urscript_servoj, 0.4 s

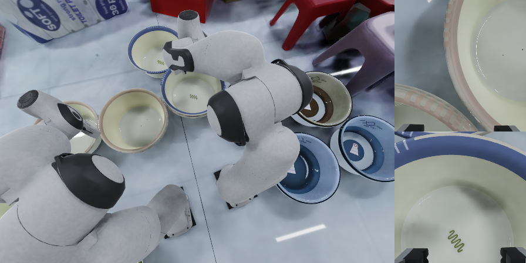R joints 2 16 -1 -115 4 130 27, 597 -169 223, -1 4 -100, 28 -96 -4, 53. L joints 28 6 -4 -131 1 137 -57, 481 391 212, 0 0 -100, 82 57 0, 53. Camera 75 -2 926, 26 -10 -96, -38 -93 0
servoj([0.0302, 0.2819, -0.0242, -2.0042, 0.0641, 2.2719, 0.4718]) # right
rq_move(82) # right
servoj([0.4805, 0.1055, -0.0685, -2.2813, 0.0118, 2.3863, -0.9880]) # left
rq_move(81) # left

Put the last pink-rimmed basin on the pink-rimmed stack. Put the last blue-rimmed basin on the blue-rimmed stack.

servoj([-0.0361, 0.4471, -0.0233, -1.7577, 0.2517, 2.1726, 0.5585]) # right
rq_move(81) # right
servoj([0.5203, 0.0143, -0.0314, -2.4776, 0.0214, 2.6608, -0.8600]) # left
